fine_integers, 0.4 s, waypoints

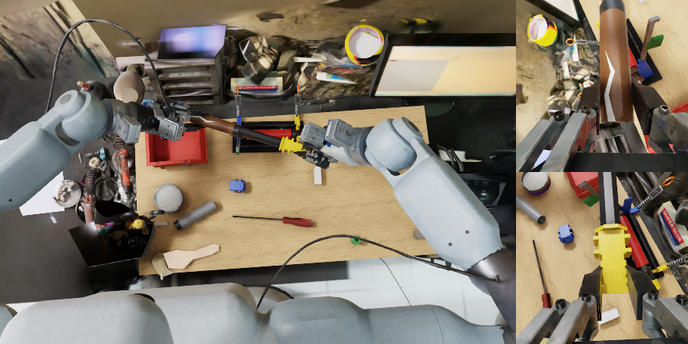R 368 -272 366, 20 49 -85, 92 -38 -1, 23. L 454 -53 356, 9 -77 -64, -80 32 -50, 28. Camera 145 -157 1460, 16 -1 -99, -7 -100 0
36767,-27188,36628,-22887,-15301,-6488,2305,45425,-5318,35572,12199,-22887,11390,2764

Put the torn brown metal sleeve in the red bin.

36848,-27303,36606,-22891,-15306,-6497,0,49165,4743,34727,12349,-22898,11374,2071
